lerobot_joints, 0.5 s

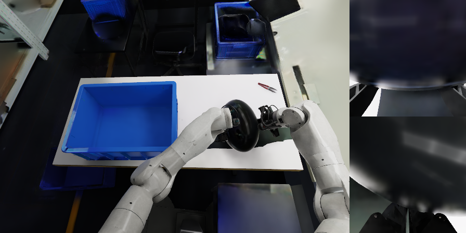R joints -45 -41 46 -65 -22 -25 69, 512 -330 49, 21 28 -94, 85 43 31, 0. L joints 39 -101 -37 -52 37 49 -63, 497 -156 46, 23 -25 -94, -97 -10 -21, 82. Camera 162 6 874, 43 8 -90, 3 -100 -8
{"right_j1.pos": -44.6, "right_j2.pos": -41.1, "right_j3.pos": 46.2, "right_j4.pos": -65.2, "right_j5.pos": -22.3, "right_j6.pos": -25.5, "right_j7.pos": 69.4, "right_grip.pos": 0, "left_j1.pos": 38.7, "left_j2.pos": -101.2, "left_j3.pos": -36.5, "left_j4.pos": -52.1, "left_j5.pos": 37.2, "left_j6.pos": 49.3, "left_j7.pos": -63.2, "left_grip.pos": 100}

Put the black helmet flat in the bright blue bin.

{"right_j1.pos": -45.0, "right_j2.pos": -41.8, "right_j3.pos": 46.7, "right_j4.pos": -65.9, "right_j5.pos": -21.3, "right_j6.pos": -26.3, "right_j7.pos": 69.0, "right_grip.pos": 0, "left_j1.pos": 40.0, "left_j2.pos": -103.0, "left_j3.pos": -39.5, "left_j4.pos": -52.5, "left_j5.pos": 40.9, "left_j6.pos": 47.7, "left_j7.pos": -64.9, "left_grip.pos": 100}
